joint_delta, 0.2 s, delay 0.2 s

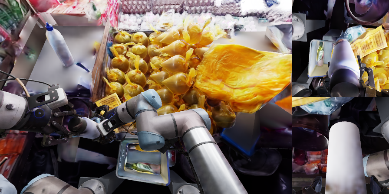R joints 103 -92 121 -105 -27 -106, 301 199 260, -31 84 -44, -94 -35 -1, 88. L joints 71 -121 109 -86 -107 65, 300 200 377, 3 -33 -94, 100 8 0, 55. Camera 227 -56 821, 38 5 -92, 4 -100 -4

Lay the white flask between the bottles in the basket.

R504501504486501510459 L500500500500500500460
